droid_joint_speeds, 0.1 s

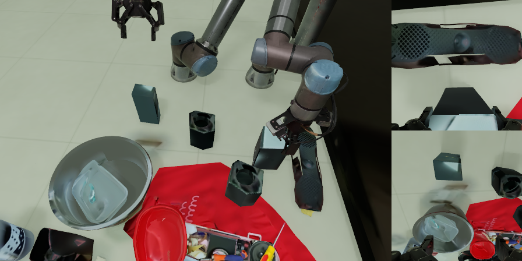R joints 46 -128 111 -94 -70 -40, 371 -271 417, 49 -1 -87, 3 100 0, 88. L joints 80 -84 111 -117 -89 83, 510 233 144, 0 1 -100, 100 -7 0, 82. Camera 957 -23 781, -59 -7 -80, -12 99 0

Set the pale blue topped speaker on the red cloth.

[0.00, 0.00, 0.00, 0.00, 0.00, 0.00, 0.00, 0.00, 0.02, 0.04, -0.06, 0.00, 0.00, 0.53]
